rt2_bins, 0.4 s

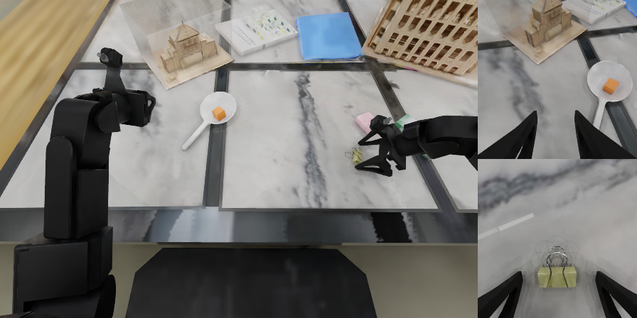R 526 -306 16, 22 54 -81, 93 -36 1, 80. L 591 255 152, 81 -14 -56, -17 -99 0, 41. Base. Camera 220 25 515, 50 1 -86, 1 -100 -1

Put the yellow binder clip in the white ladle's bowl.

0 128 128 127 128 129 128 87 128 128 128 128 128 128 148 128 128 128
